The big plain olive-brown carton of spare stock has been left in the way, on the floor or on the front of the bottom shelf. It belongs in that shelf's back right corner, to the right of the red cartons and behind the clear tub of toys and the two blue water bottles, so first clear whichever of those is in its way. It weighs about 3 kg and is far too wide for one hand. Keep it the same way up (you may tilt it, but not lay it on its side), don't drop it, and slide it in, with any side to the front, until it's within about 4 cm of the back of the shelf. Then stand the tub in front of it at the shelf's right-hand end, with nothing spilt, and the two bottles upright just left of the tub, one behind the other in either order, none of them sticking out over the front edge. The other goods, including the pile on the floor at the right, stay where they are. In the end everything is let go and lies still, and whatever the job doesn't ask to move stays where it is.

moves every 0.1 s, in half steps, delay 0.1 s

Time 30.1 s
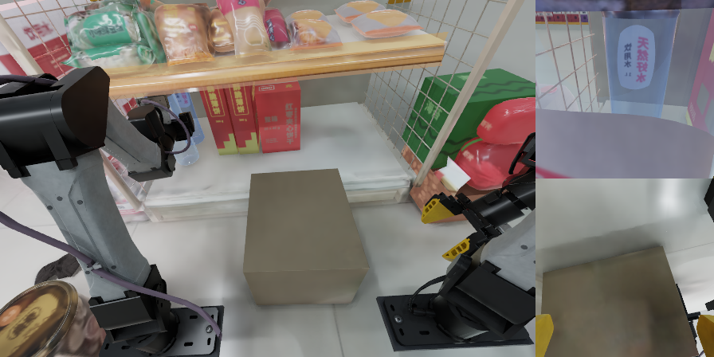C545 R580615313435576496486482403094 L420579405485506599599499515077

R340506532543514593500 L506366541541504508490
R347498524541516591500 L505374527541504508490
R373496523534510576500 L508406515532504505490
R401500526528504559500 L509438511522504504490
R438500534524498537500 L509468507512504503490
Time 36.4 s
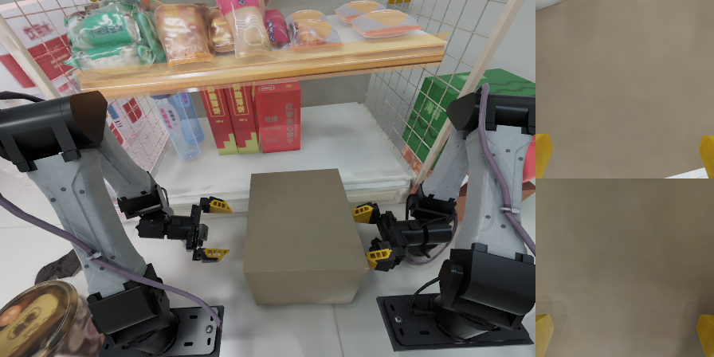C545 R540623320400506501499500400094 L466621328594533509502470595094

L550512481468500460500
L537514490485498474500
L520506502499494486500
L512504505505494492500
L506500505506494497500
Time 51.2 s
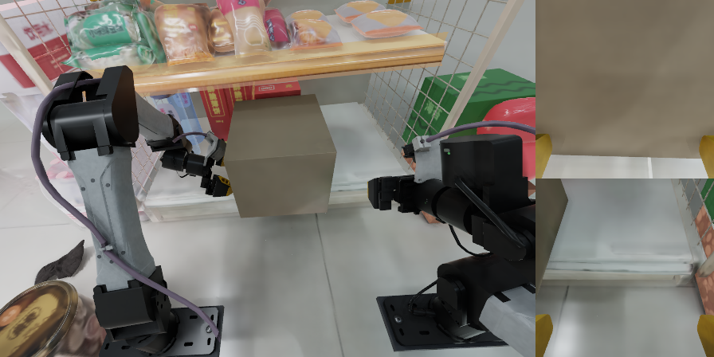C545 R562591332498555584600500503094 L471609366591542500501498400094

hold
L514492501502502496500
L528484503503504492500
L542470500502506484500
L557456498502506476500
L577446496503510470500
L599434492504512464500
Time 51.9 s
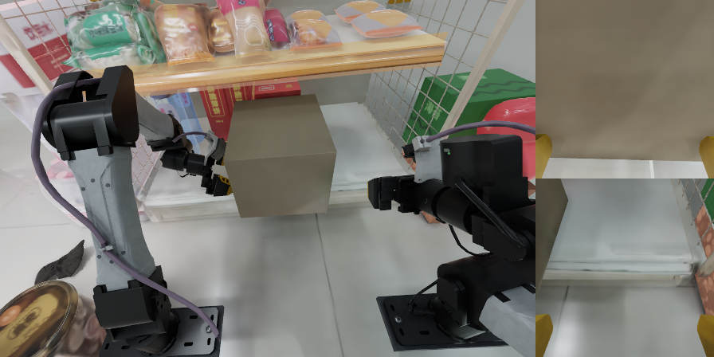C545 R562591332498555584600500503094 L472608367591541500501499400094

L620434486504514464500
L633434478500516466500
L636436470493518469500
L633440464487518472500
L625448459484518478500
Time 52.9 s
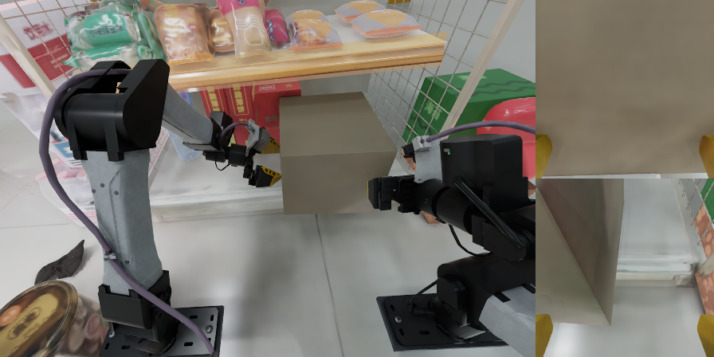C545 R562591332498555584600500503094 L503601368595532497494508401094

L618482452486518497500
L620486452486516499500
L619488454488516499500
L621490456492516499500
L623492459492516499500
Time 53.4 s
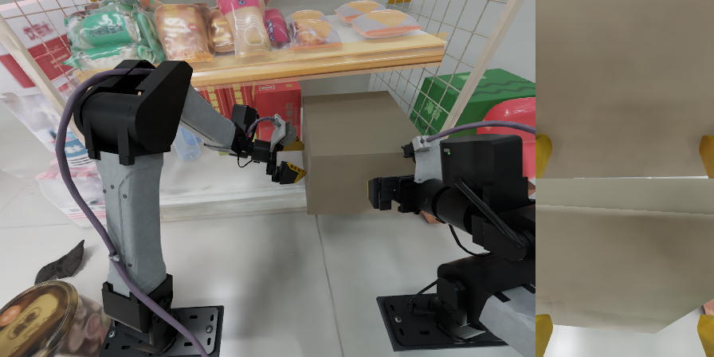C545 R562591332498555584600499502094 L519599366595532495492506400094

R496498500 L627494463494514499500
L630496465496516498500
L632496466496514498500
L597510474496510502500
L562522480494506503500
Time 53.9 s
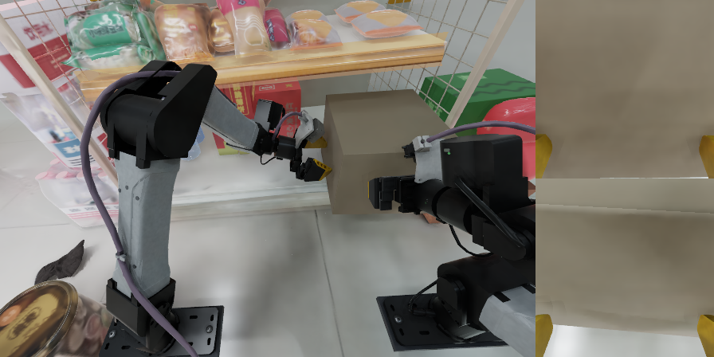C545 R562591332498555583600500502094 L534597365594533494492505400094

L522548500491496511500
L496576518488486517500
L479584524488482521500
L463596528488478523500
L467590525488480523500
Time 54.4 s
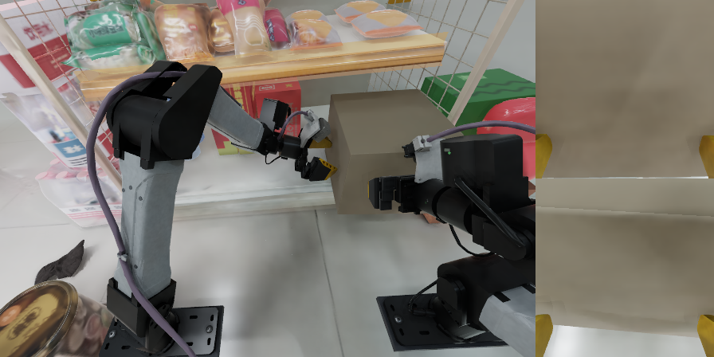C545 R562591332498555583600500502094 L536598365594534494493503400094

L474582519490482519500
L481574512490486517500
L485572508490488515500
L485570508492488515500
L485570508492488515500
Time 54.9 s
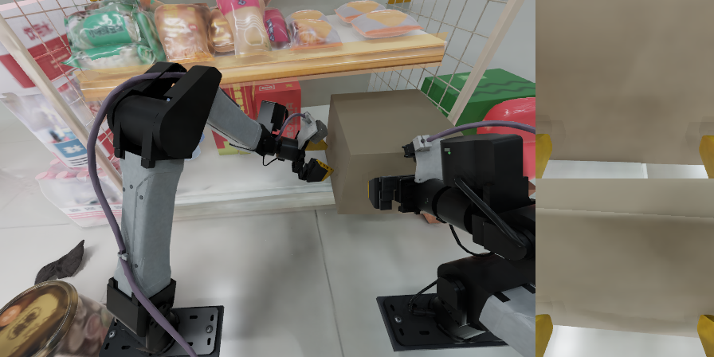C545 R562591332498555584600500502094 L534601367593536497496501400094

L487558507493490513500
L491534509497492508500
L495510508
L498502504
hold
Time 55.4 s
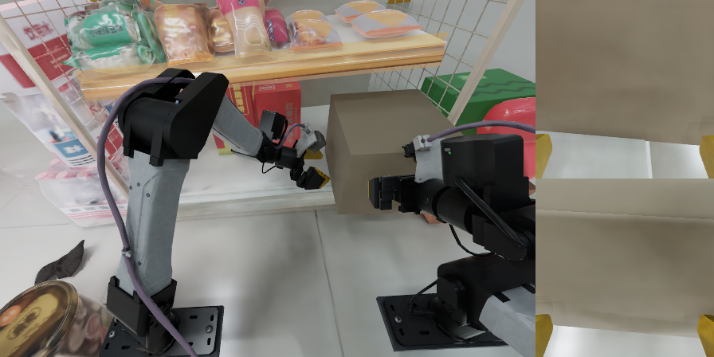C545 R562591332498555584600500502094 L532609368591542500501498400094

hold
hold
R502488504506502501500 L480494498
R501474510512502501500 L460490498
R502464518516502502500 L429478507500490498500
R501454526518504504500 L412456513506484497500
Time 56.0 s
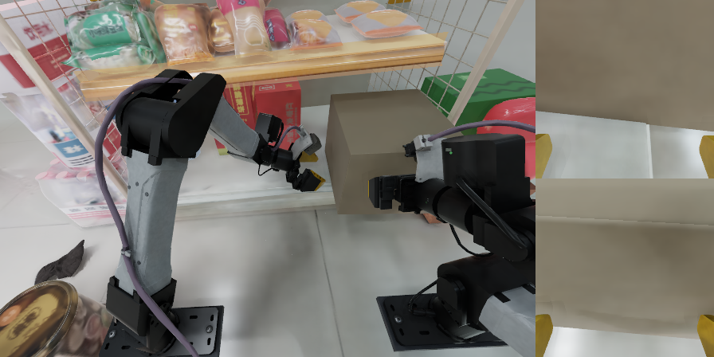C545 R562590332498554584600500502094 L529611368590544501503496400094

R501444532522502502500 L395430527515464495500
R502434536524502502500 L385410542523448494500
R500434538524500501500 L370412547519432496500
R498440540520498500500 L359428546511422495500
R496442542518498498500 L351438543509416495500
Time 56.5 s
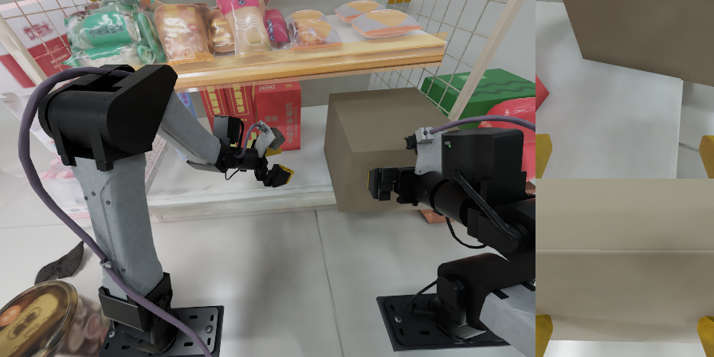C545 R563588336500550586600502499094 L503604374585541533534505406094

R495444544518498500500 L347442542507414493500
R495444552524498499500 L343442542511412489500
R496444560528496499500 L339442543515410488500
R497446572530496499500 L337444539516412484500
R496460578528496497500 L333442535518412482500
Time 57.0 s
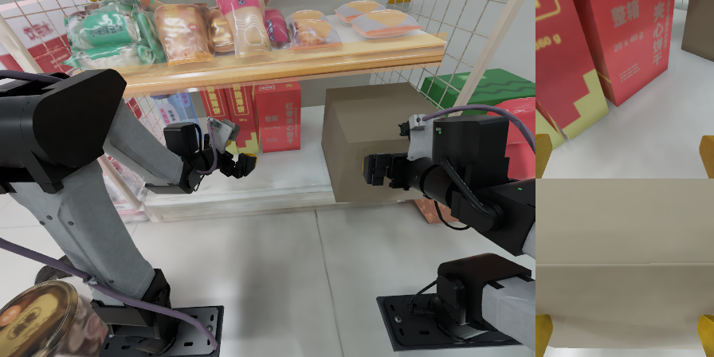C545 R562585344500546589600502499094 L474596381560532573575511434094

R493472582526496497500 L332436533522414480500
R494482580523496496500 L330432529526414479500
R496492578515496495500 L339432521528422479500
R496494580510496497500 L349440516526428479500
R497494584506496497500 L380460510520444480500
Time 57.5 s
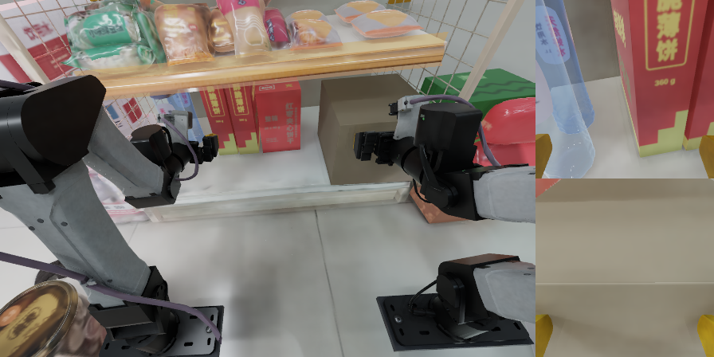C545 R561580361500528596600502500094 L442584387515513598598509483094

R500500500500500500500 L500500500500500500500
R500500500500500500500 L500500500500500500500
R503490470506500501500 L506494501
R503504486 L500488502
R504528484492502499500 L504492500
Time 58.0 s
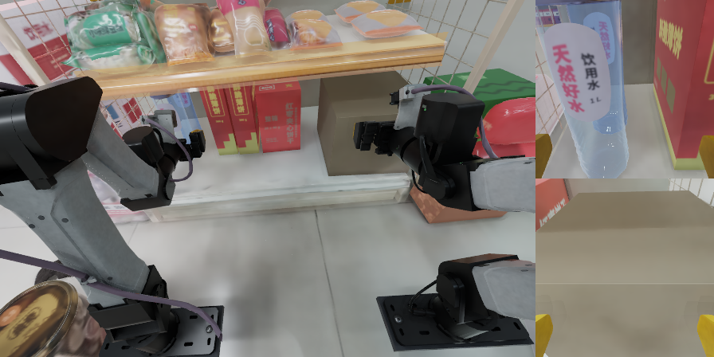C545 R561574364500521598600503500094 L431582388499507600600505501094

R504534484490502499500 L504492500
R503536486490502499500 L504492500
R503534486492500499500 L504492500
R503536486490500499500 L504492500
R501528488492500499500 L504492500
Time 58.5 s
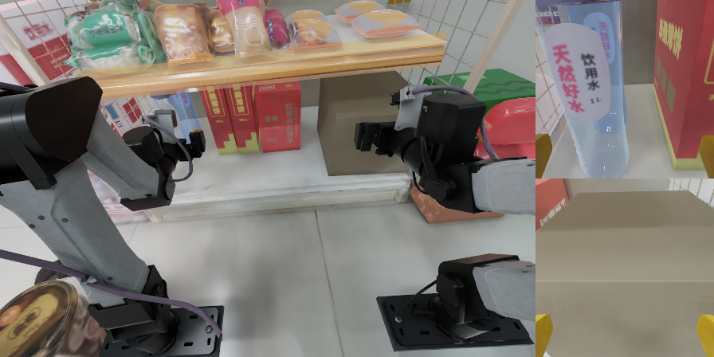C545 R561575363500522597600502500094 L431582388499507600600505501094

R501516492 L502494500
R500508496 L500494500
R500506498 L500494500
R500504500 L500496500
L500496500
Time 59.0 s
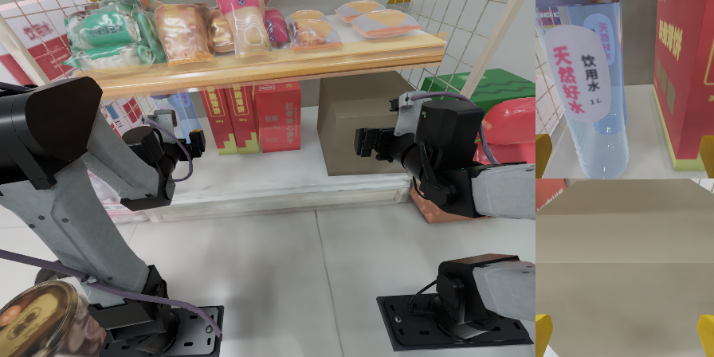C545 R561578362500525597600502500094 L431582388499507600600505501094

L500496500
R504522500496500500500 L488488503504492496500
R510542503492498499500 L474482503507486495500
R515574506484496498500 L463476506509480493500
R521596508478496496500 L459474508511478489500
R519598508478494496500 L467476509511482491500
R517592506478492496500 L475482507507488493500
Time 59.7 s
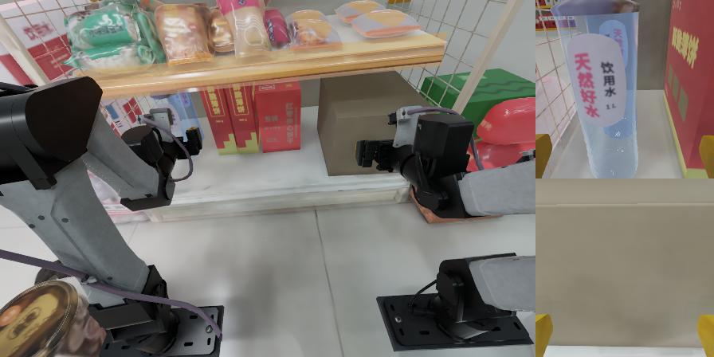C545 R564589363500532595600501499094 L427580388492504600600503508094

R511562511486492497500 L483488508505492494500
R504538517492492497500 L487488509504496496500
R499500528502494498500 L489488509504496496500
R500472538510496499500 L489488509504498496500
R501448550518498500500 L491490509
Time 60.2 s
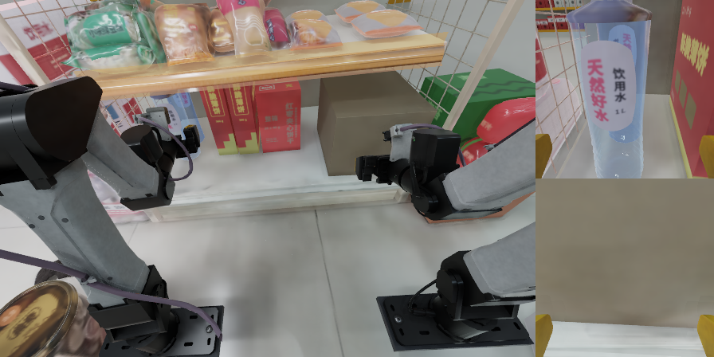C545 R566600364498541591600500502094 L426579388489502599599501511094

R502436557522500500500 L491496505
R503438553522500500500 L496500504
R503440551520500500500 L498504502
R502442557520500500500 L500504502
R501444564520500500500 L500506500
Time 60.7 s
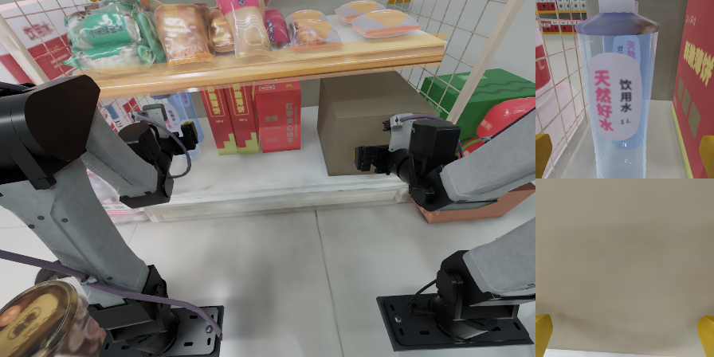C545 R566596368497535594600500503094 L425577389488500599599500512094

R502444577520500500500 L502506500
R499442586522498500500 L502506500
R498442598522498500500
R500500500500500500500 L500500500
R500500500 L500500500
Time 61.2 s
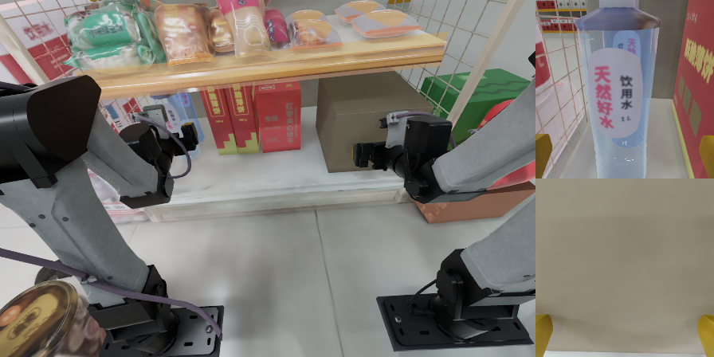C545 R566597374499536593600500501094 L424578389488501599599500512094

R498500478
R499496492
R498492496
R498486502
R500488502
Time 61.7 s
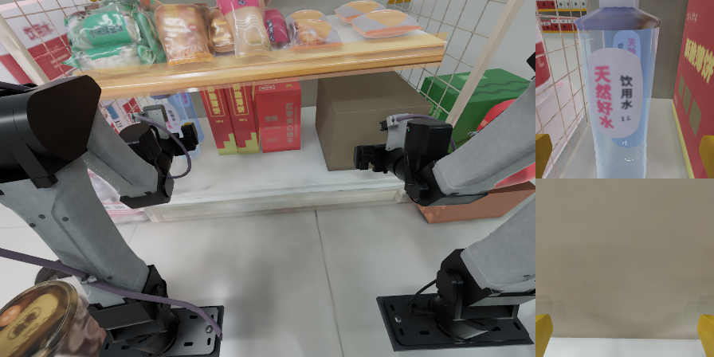C545 R566598371499537593600500501094 L424578389488501599599500512094

R500490502
R498494502
R498494502
R500494502
R500496502
hold
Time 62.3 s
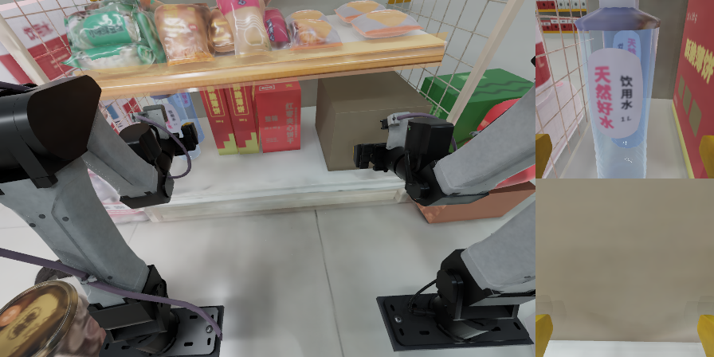C545 R566597372499535593600500501094 L424578389488501599599500512094

hold
R497498506502498500500
R495496510502496500500
R496480522508496501500
R496466534512498501500
R499450546518498500500
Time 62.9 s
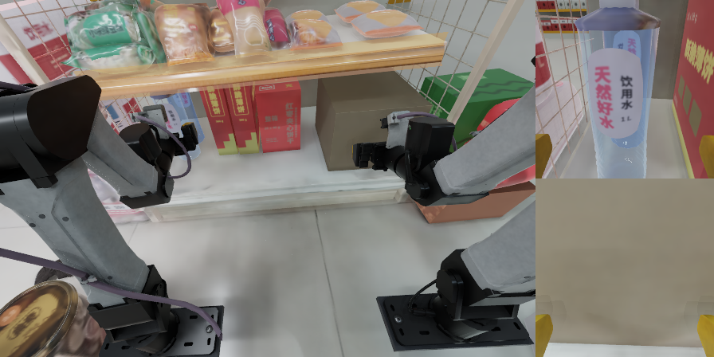C545 R566595372497533594600500503094 L424578389488501599599500512094

R501442552520500500500
R501444552520500500500
R500426562524500499500
R501428568524500501500
R500428572524500501500
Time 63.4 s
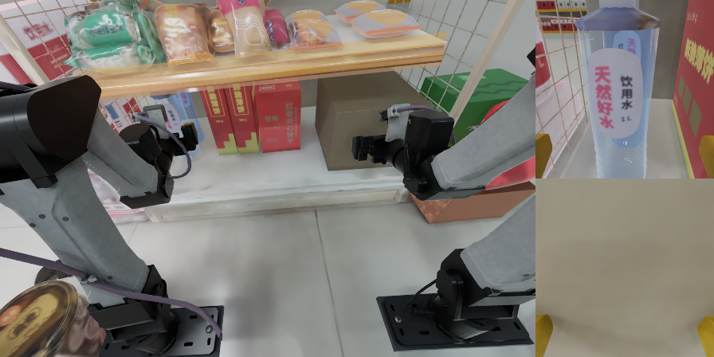C545 R566592376497529596600500503094 L424578389488501599599500512094

R500430580524500501500
R497432584524500501500
R498432598526500501500
R499434606524500501500
R498434614524500501500
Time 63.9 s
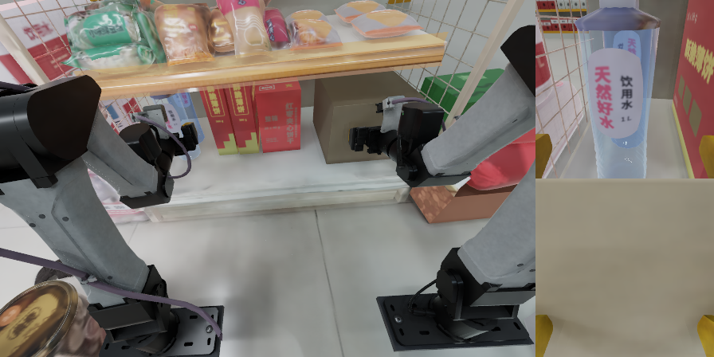C545 R566591385497526596600500503094 L424578389488501599599500512094

R498434614524500501500
R498438614524500501500
R498442612522502500500
R499444610522502500500
R499444606520502500500
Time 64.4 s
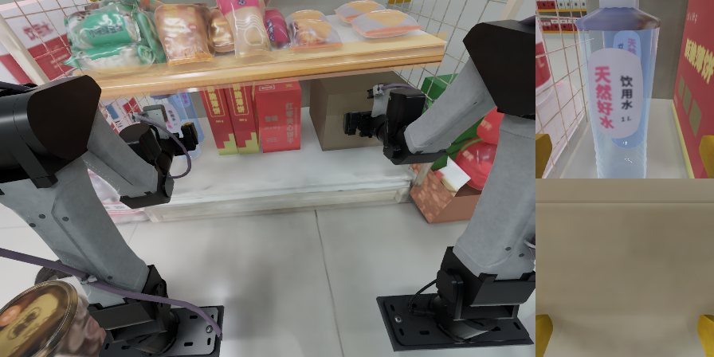C545 R565589402497522598600500503094 L424578389488501599599500512094

R498448598518502502500
R499448588518502502500
R498450574516502502500
R497454564514500501500
R499456550514502501500
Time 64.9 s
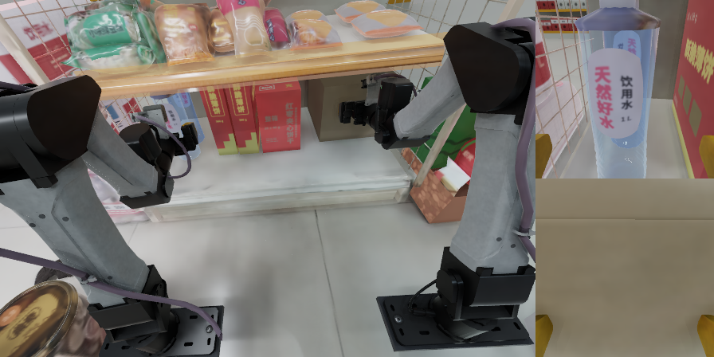C545 R565587414496520598600500504094 L424578389488501599599500512094

R499454548516502502500
R501500532504502500500
R500544520490502501500
R499560506486502501500
R501576492482502500500
R501576492482502500500
R501574492482502500500
R501574494482502502500
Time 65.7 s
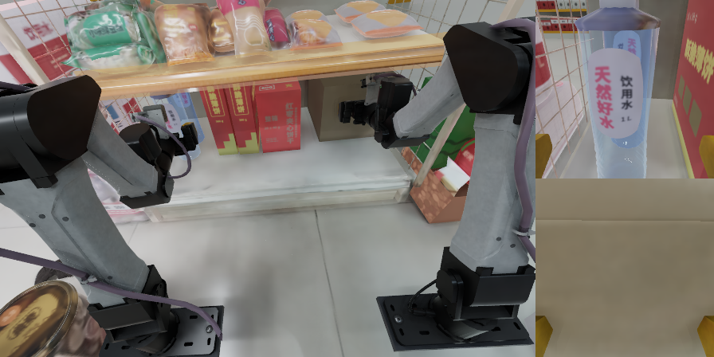C545 R565588414496520598600500504094 L424578389488501599599500512094

R501574494482502502500
R501572494482502500500
R501572494482502500500
R501574494482502500500
R501572494482502500500
R501572494482502500500
R500572496482502500500
R501572494482502500500
R501572494482502500500
R501572494482502500500
R500500500500500500500
hold
R500504500
R500506500
R502504480498500500460
R502504462498500500460
R507504430496506504460
R514496407493514507470
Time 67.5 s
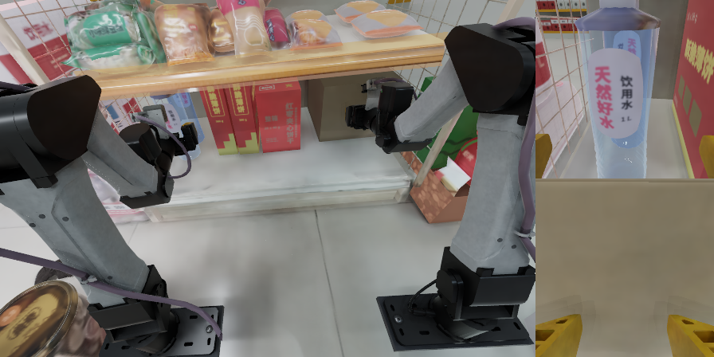C545 R565591410496523597600500504049 L424578389488501599599500512094

R528500386484532516482
R541508376475550526500
R548522364473564531500
R555522359476572534500
R567526358483580532500
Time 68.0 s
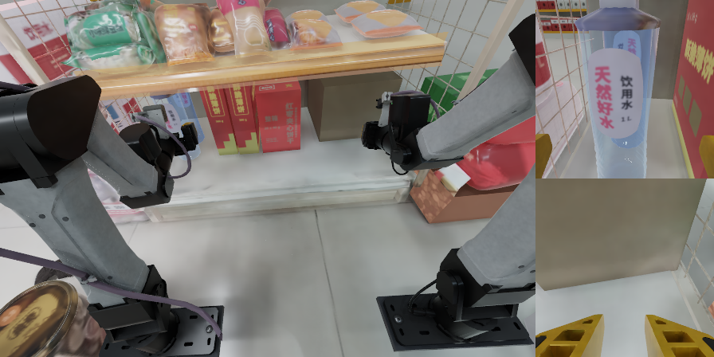C545 R569594383511541590598508484025 L424578389488501599599500512094

R575526359489584529500
R587528364493588525500
R595530365496590522500
R604526370498594518500
R610526371501596514500
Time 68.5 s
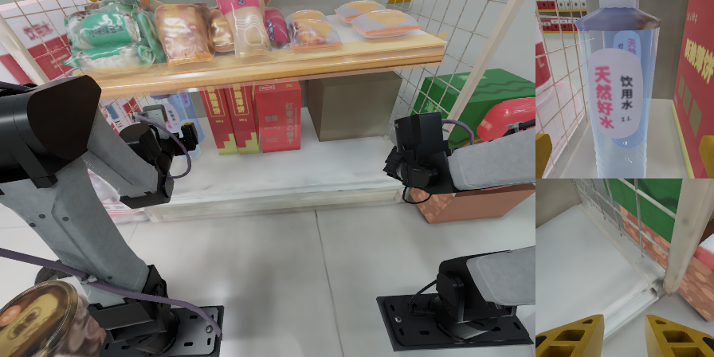C545 R581602353542559569578515440025 L424578389488501599599500512094

R616522371499598508500
R614522369496598504500
R608516367494596501500 L494502517
R601512362492596499500 L490506535
R589506358486594497500 L483508569498498500500
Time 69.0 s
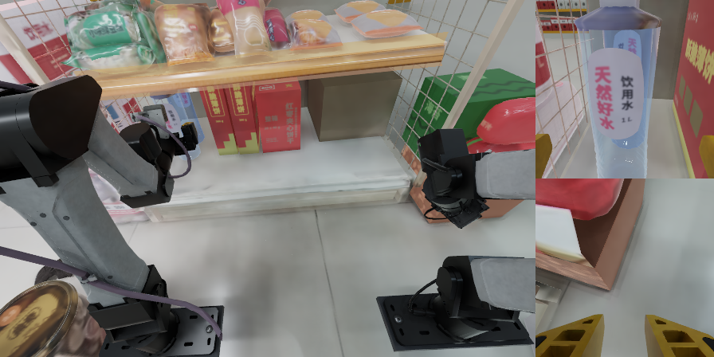C545 R601609326566570527530509405025 L424578390487501599599500513094

R579502357482592496500 L481510588
R566494370481586494500 L480506592
R556488383479578492500 L483502587
R543484414483560490500 L489500571
R533484435485546490500 L492500557
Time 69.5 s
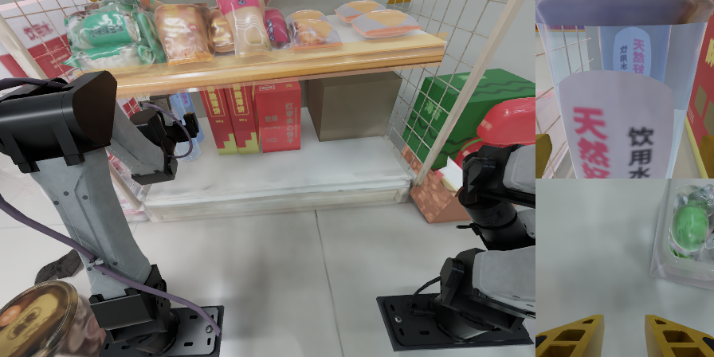C545 R611613299565573479478492403025 L420580407487502599599500513094

R526482464489528489500 L497502532
R520482484493516489500 L501504514
R517482494495508489500 L502504504
R517482496495506489500 L502504504
R517482496495506489500 L502504504
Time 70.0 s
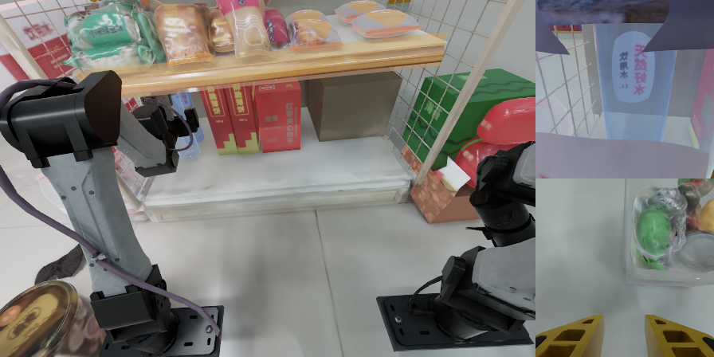C545 R614613292561572466462488408025 L419579413487501599599500513094

R517482496495506489500 L502502504
R513486495495506493500
R509492495496504496500
R504496498
hold
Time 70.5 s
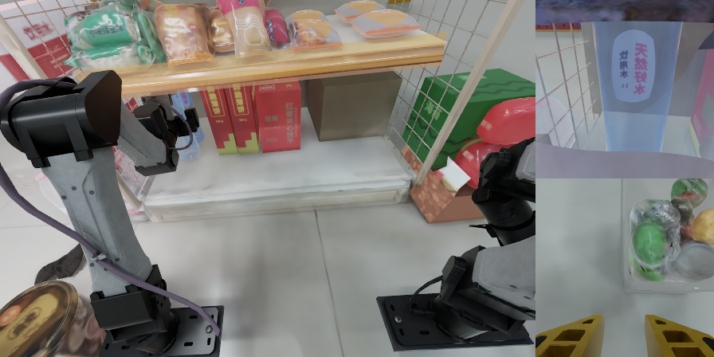C545 R616611291562569463459487409025 L419580414487502599599500513094

hold
hold
R513506495 L502500500500500500466
R525510489 L502500500500500500466
R542518478 L502468502508500501484
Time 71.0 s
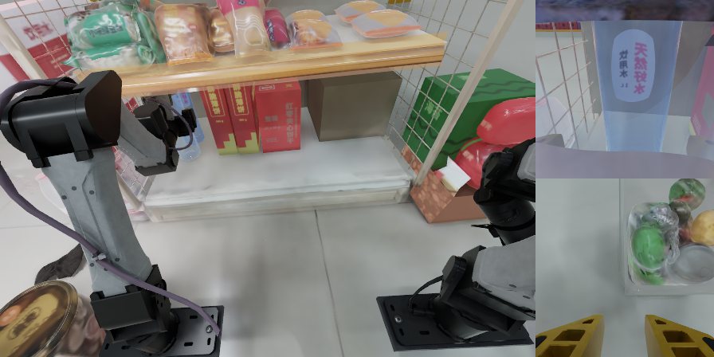C545 R618610291563568462457490410025 L419580414487502599599500513077

R548526465491492507500 L502434504518502502484
R545538454484488514500 L502388498528502503485
R539546454482484520500 L503344492536502506490
R530550463484482520500 L506344477534502506490
R521550470486480521500 L510344459534502506490
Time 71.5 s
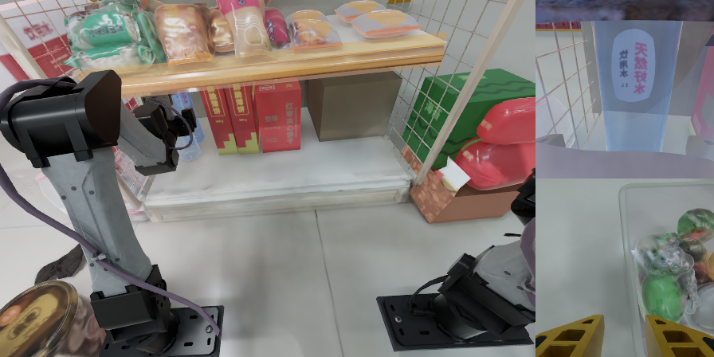C545 R633612285565564460451495413025 L419580414487503599599500513077

R510550479490482521500 L518352427536504506490
R504550484492484519500 L524358404536506506490
R497546490496484518500 L537362399538510506490
R493544491496486516500 L548364406538512504490
R486536497499488514500 L577366422538512504490
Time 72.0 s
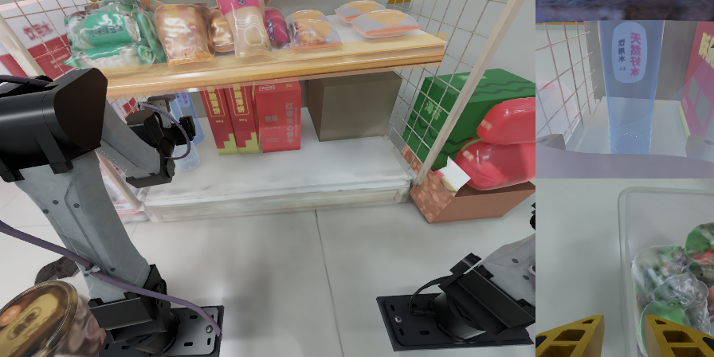C545 R639617280564565459454490412025 L422580400488506599599500512076

R482530500499490512500 L604368432540512502490
R482522502501490510500 L638368452540514498490
R482520502501492508500 L650370465541514496490
R482520502501492508500 L649370475539508492490
R482518502501492508500 L641372481539502488490
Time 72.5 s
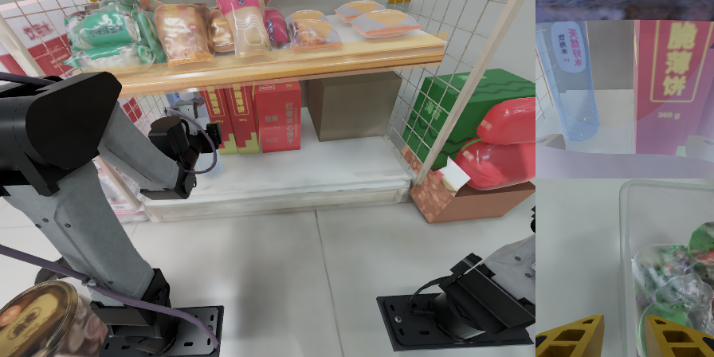C545 R639619280563566460456488411025 L448579391500507600600501500076

R486514501501494508500 L632372486538498486490
R494508501502496504500 L627372493536496482490
R498504502 L628370503536494480490
L636374508535494475490
L638380506531496475490
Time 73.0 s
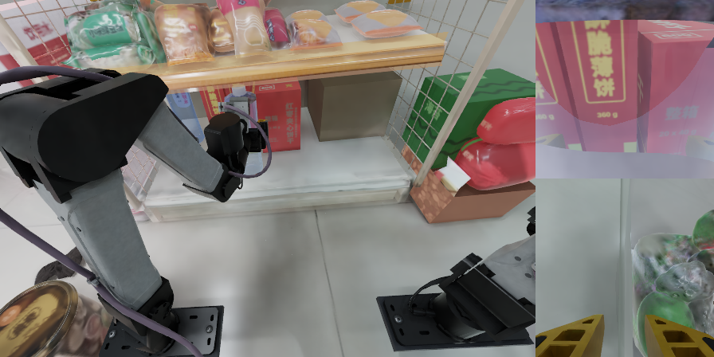C545 R637622280562569462460487409025 L481577388509505599600502491076

L640382505529496475490
L638380504529496473490
L638374504527498471490
L632370508527498469490
L626366509528498467490
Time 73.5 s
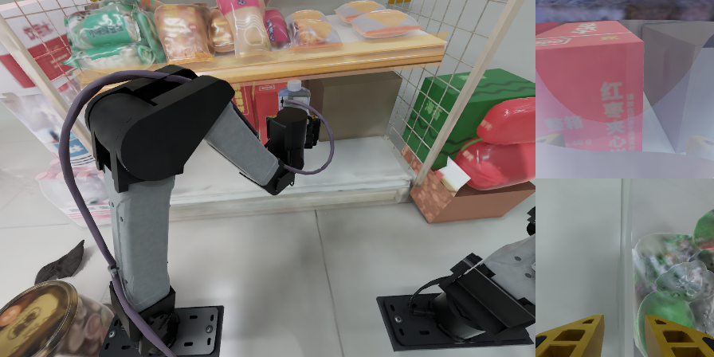C545 R637622280562569463460487409025 L511578388513505599599504486076

L602362521528496467490
L579362528526496466490
L546358545526496466490
L522354557526494466490
L506358557528494467490
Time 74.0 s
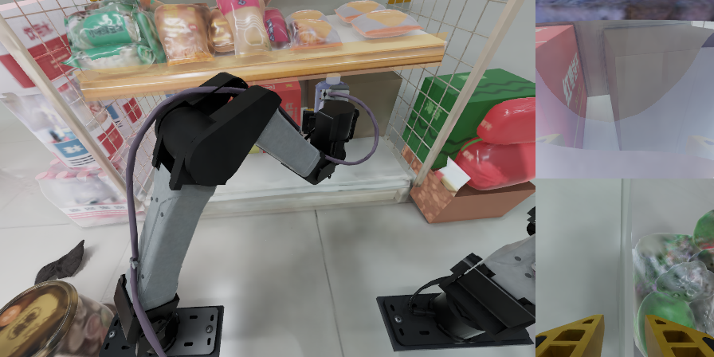C545 R637622280562569463460487409025 L536578393517504598598503483076

L496360556528494467490
L492372539527496469490
L496382524525498470490
L501414512518500478490
L503446506514500483490
